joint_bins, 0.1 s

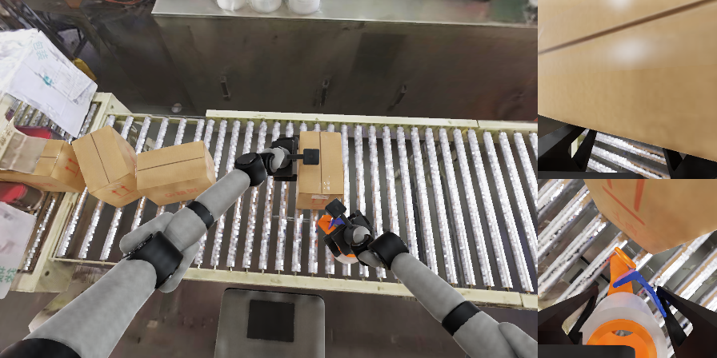R joints -12 56 -45 -105 32 37 -7, 383 -204 34, 33 28 -90, 66 -75 1, 89. L joints -32 0 -42 -54 -29 15 -42, 575 -66 98, 31 -43 -85, -94 -1 -33, 80. Camera 200 -41 848, 39 6 -92, 6 -100 -4

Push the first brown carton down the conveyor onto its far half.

128 128 128 128 128 128 128 254 131 121 128 132 123 128 136 228
